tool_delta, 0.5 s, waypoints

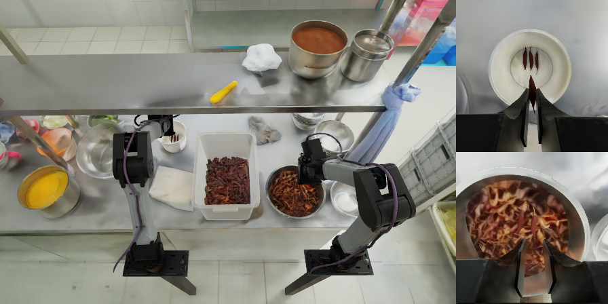R 285 965 476, 2 90 43, 100 1 -7, 23. L -274 947 719, 0 72 69, 100 0 0, 9. Camera 1087, -1 84 54, 100 2 0

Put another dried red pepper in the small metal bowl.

R501502502498500500501 L505498506500499499497
